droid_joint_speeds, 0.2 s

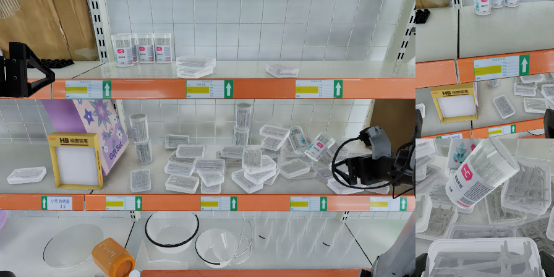R joints -38 81 41 -2 -49 -34, 346 -417 65, 85 29 -43, 32 -95 -1, 85. L joints -40 42 88 -67 -28 -11, 174 263 350, 93 -16 -33, -17 -99 0, 98. Camera -215 -20 438, 89 -2 -46, -2 -100 0

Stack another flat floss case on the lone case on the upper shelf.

[-0.12, -0.26, -0.09, -0.21, -0.06, -0.02, 0.26, 0.00, 0.00, 0.00, 0.00, 0.00, 0.00, 0.00]
